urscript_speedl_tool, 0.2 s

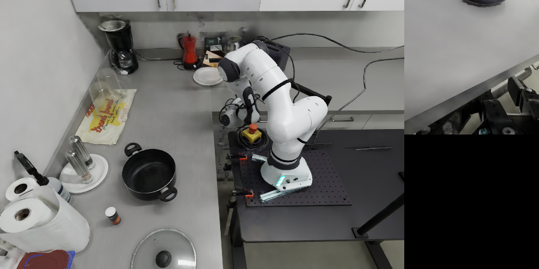R 365 1075 1142, 70 48 54, 72 -44 -54, 29. Camera 1000, 0 73 68, 100 0 0

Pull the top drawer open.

speedl(in_tool([-0.068, 0.061, -0.038, 0.15, -0.63, -0.05]), a=5)
rq_move(167)
